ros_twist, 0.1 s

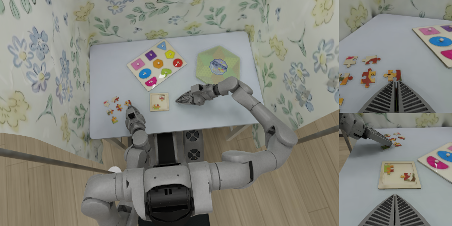R 433 -93 36, 6 78 -62, 100 -9 -1, 0. L 427 178 20, 76 22 -61, 29 -96 1, 3. Camera -11 -11 1272, 29 -2 -96, -10 -99 -1

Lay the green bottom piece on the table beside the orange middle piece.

right_twist: {linear: {x: -0.005, y: 0.004, z: 0.002}, angular: {x: 0.00, y: 0.00, z: 0.00}}
right_gripper: {position: 0.000}
left_twist: {linear: {x: -0.002, y: -0.001, z: -0.004}, angular: {x: 0.00, y: 0.00, z: 0.00}}
left_gripper: {position: 0.000}
